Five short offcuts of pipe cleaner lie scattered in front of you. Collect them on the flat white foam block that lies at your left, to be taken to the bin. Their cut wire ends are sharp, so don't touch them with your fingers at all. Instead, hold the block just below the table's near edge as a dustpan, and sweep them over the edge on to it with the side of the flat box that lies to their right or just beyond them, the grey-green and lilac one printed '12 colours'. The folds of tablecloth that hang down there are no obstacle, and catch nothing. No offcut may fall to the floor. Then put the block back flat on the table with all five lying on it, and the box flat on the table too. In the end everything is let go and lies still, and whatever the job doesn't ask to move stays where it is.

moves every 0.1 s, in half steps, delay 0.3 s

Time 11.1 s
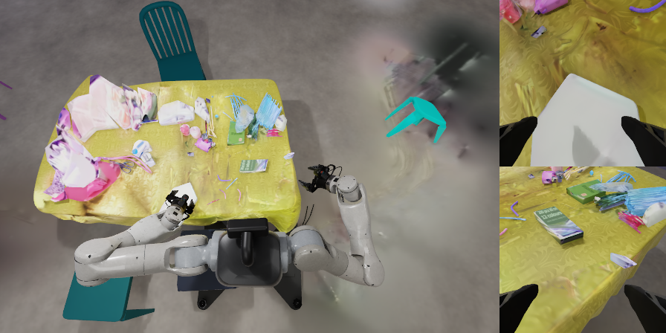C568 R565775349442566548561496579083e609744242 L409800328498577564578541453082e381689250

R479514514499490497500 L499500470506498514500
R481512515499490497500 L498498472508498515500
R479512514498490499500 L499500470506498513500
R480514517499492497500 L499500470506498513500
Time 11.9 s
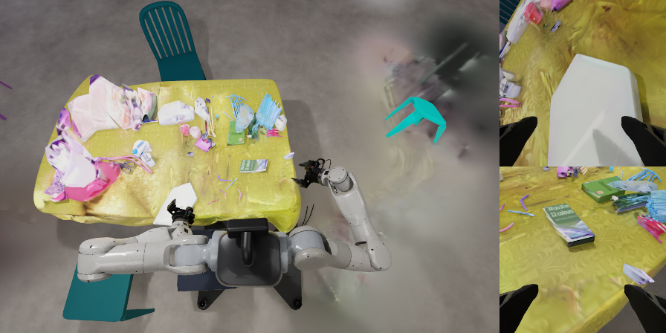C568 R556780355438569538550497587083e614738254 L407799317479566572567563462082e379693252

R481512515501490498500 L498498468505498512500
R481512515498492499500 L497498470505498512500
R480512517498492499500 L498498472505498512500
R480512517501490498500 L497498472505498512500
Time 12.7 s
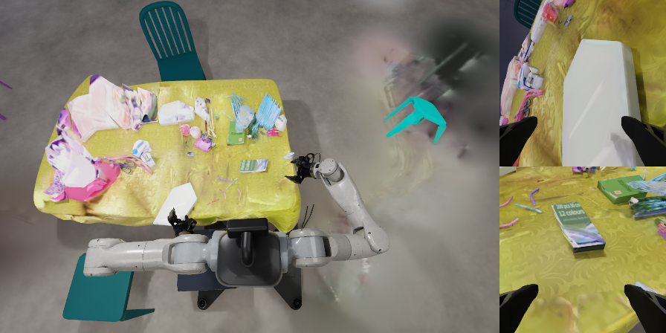C568 R547786360435571529537497593083e614737268 L405797306466554577555578470082e377704253

R477510518501492498500 L495500469505498512500
R477512514499490497500 L492498474501502509500
R486506510 L495496488508498509500
R486506510500494500500 L495498484509496511500e506518447
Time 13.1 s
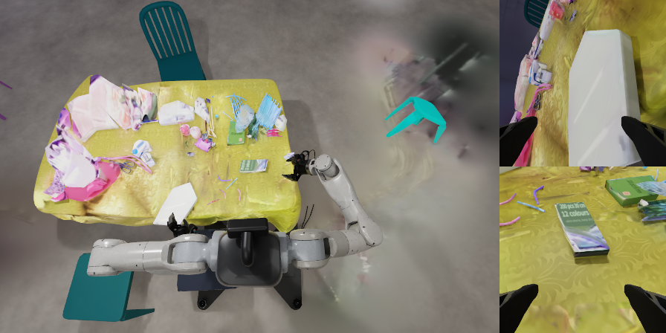C568 R543789363435572524531497595083e611741274 L404797300461549578550582473082e377709252

R482510511500492500500 L498498480512496514500e515538414
R477512514498490499500 L499500470512496516500e525540390
R479512514498492499500 L505504466512496516500e532546382
R478510516500492500500 L514516463513496517500e544562369
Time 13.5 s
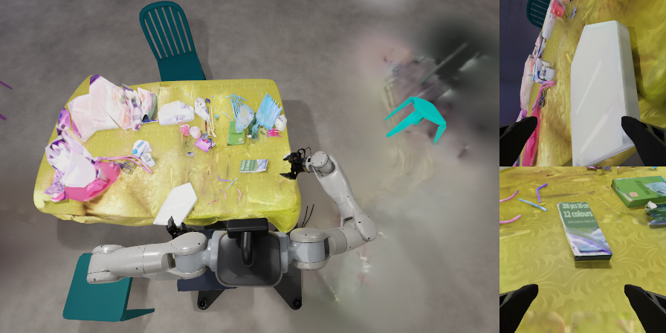C568 R540790365434573520526497597083e608744279 L403796296459547579546585473082e378710245

R479512514499490497500 L519524466513496517500e555570375
R478512516499490497500 L515528473511496518500e558566399
R486506510 L502516486505498510500
R486506510500494500500 L498516493505498510500
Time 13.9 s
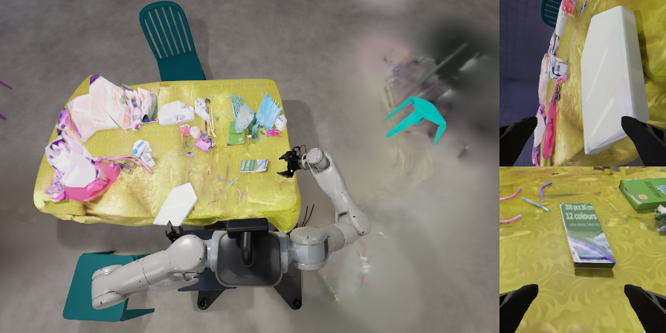C568 R536793368434574515519498598083e604747284 L402796290453536581535591480082e383715228

R481510513499492497500 L501522496508498515500e549544446
R477512514499490497500 L500528494507498517500e559548441
R481510513500492500500 L499524491506498514500
R484510512498494499500 L499522496506498513500
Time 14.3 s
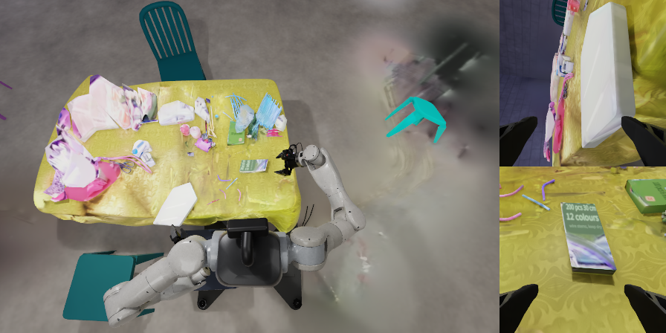C568 R532795370434574511514498599083e601749289 L403800288448527581527595486082e391725215

R484510510499492497500 L501520498505498512500
R484508510501492498500 L500518500505498512500e548530469
R487508508e493490521 L502516501505500510500e553524465
R487508508498496499500e496486520 L497518497503498509500
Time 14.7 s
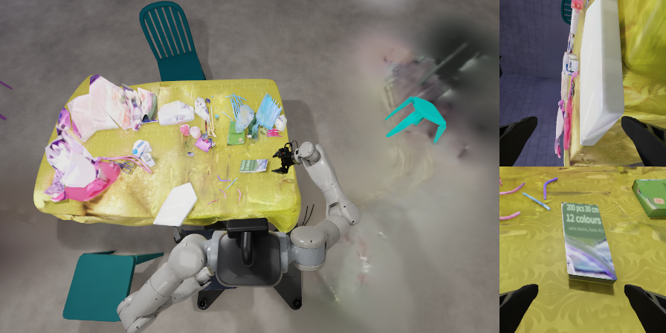C568 R528798373434575506508499600083e597750295 L404805287444517581517598491082e402734206

R493506508499494497500 L499514497501498509500
R492504506 L501510498502500507500
R492504506500496500500 L500510500e535512482
R492506506 L500510500503500505500e542512480
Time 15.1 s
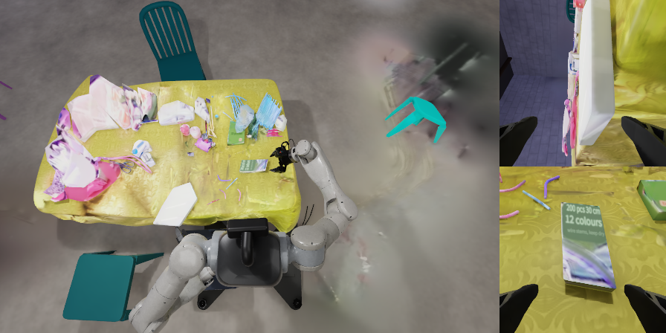C568 R526799374435576504505499600083e595749298 L404808287443512581512599494082e409739202

R492504506500496500500 L497510495502498507500
R492504504 L498508499503500505500
R494504504e500486513 L500508500503500505500
R495504503499498497500e500484513 L503508499e531510489
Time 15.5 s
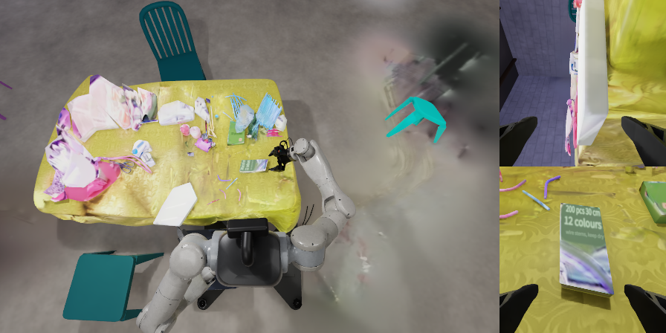C568 R524800375435576502502499600083e593748301 L405810287442508581508600496082e415742200

R501504504 L503506499501500504500e533508488
R497502503500498500500 L497506495
R496504501 L497506497501500503500
R496504501500496500500 L498506499503500503500
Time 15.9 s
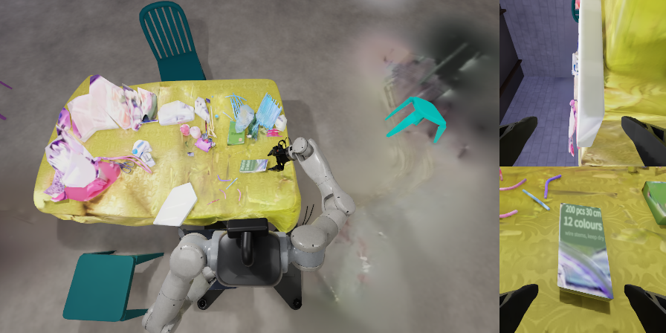C568 R523801376435576501500500600083e593747303 L405811287442505581506600497082e419744199

R493502502 L500504500e525510495
R494502504 L500504500501500504500e528508492
R495502503498498499500e501486511 L497506497
R496504501e501484511 L499508497501500504500
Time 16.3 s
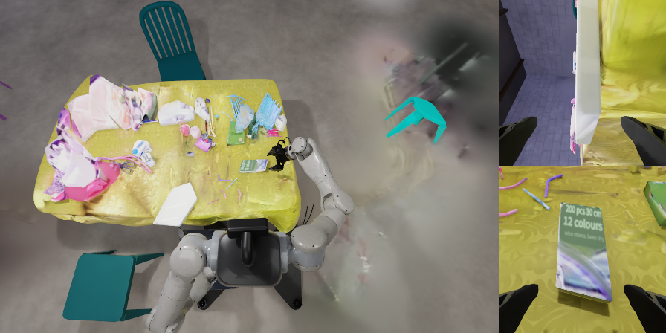C568 R522801376435576500499499600083e592747304 L405812287442503581504600499082e421746199

R501502504 L500506500
R499504504501498498500 L500506500
R496502505 L503504499501500503500e524508497
R496502501 Le527506494
